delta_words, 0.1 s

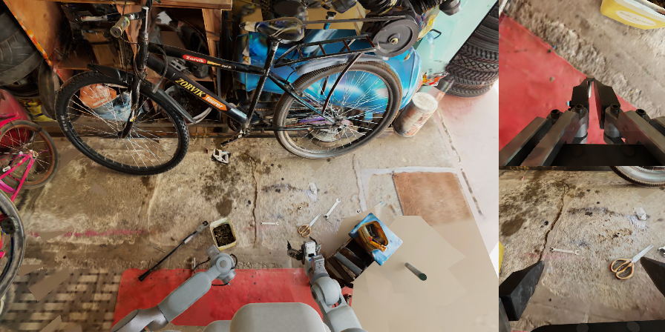R 249 1294 351, -16 59 79, 98 2 19, 101. L -85 1420 258, -2 98 18, 79 -9 61, 8. Camera 1521, 2 87 49, 100 -2 0

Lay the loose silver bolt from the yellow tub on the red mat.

L right 5 down 18 near 36 cw 6 close 8
